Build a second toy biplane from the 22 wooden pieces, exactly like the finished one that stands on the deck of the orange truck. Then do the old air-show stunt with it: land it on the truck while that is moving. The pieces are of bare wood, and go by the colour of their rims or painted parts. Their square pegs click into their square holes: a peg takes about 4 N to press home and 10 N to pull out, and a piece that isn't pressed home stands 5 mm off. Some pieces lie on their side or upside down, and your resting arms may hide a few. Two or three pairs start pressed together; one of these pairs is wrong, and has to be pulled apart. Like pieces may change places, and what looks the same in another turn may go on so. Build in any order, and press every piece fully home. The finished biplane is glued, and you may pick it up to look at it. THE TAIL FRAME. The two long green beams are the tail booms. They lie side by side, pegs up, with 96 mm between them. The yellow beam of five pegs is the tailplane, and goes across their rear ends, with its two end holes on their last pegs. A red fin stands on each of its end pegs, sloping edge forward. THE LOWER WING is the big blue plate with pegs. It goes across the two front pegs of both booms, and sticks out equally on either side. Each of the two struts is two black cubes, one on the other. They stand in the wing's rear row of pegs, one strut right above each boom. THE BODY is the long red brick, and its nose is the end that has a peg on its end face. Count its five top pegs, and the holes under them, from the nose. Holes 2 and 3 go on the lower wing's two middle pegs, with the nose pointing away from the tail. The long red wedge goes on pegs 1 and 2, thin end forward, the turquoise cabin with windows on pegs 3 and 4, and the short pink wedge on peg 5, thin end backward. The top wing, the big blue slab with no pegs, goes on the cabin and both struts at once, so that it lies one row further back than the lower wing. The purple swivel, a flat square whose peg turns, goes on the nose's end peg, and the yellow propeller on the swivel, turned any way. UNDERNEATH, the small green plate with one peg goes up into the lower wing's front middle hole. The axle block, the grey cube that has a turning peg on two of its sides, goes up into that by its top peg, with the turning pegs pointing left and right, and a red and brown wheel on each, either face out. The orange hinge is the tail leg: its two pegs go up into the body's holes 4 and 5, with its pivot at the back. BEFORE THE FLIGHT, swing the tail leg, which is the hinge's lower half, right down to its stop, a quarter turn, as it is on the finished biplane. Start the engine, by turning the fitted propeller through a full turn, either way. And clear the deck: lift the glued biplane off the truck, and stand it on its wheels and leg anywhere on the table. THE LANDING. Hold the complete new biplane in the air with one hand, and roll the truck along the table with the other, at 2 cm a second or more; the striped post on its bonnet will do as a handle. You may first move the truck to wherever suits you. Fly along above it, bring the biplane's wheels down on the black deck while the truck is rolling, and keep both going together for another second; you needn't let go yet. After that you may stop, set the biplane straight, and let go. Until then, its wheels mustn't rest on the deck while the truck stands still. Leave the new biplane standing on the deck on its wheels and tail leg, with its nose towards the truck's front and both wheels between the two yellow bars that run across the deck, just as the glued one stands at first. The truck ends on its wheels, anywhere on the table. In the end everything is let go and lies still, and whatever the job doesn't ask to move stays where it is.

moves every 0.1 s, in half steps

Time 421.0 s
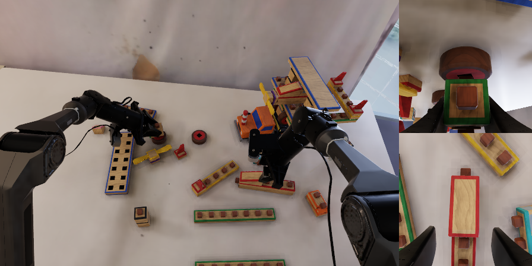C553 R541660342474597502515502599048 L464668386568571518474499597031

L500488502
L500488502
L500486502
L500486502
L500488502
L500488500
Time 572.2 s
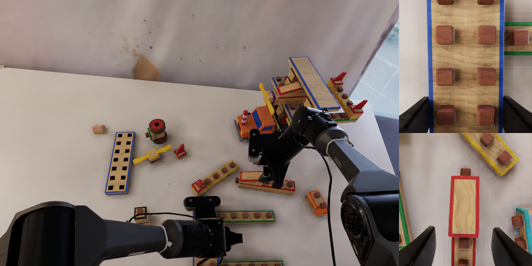C553 R540660342474597502515502599049 L502675301500597526600500501063

L449570479496496531490
L451568482484496528490
L447570485474498528490
L447570483475498524490
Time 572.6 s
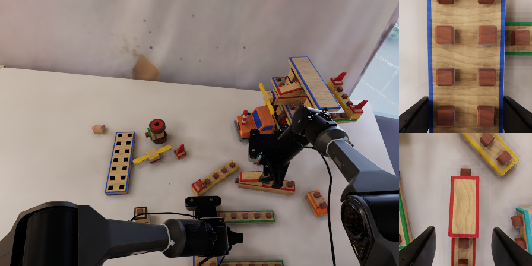C553 R540660342474597502515502599049 L502675301498597524600501502063

L449570481481500521490
L449570481491500519490
L451570480499500520490
L464550485500500516490
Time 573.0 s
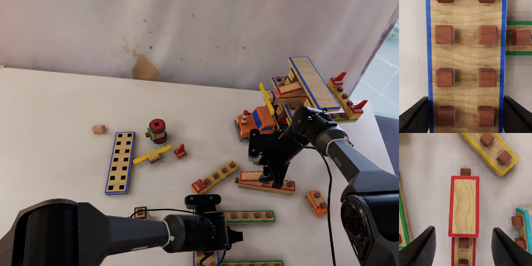C553 R540660342474597502515502599049 L502675301498597522600501502063

L475532491501500510490
L490510497503500504490
L502490502503500495490
L498494500
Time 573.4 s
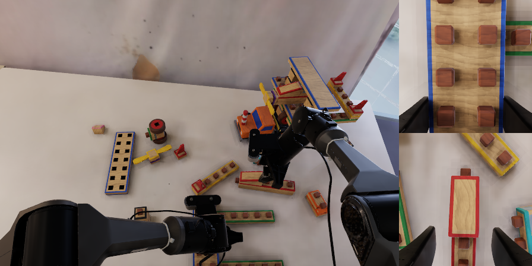C553 R540660342474597502515502599049 L502675301498597523600501502063

L496498499
hold
hold
hold
hold
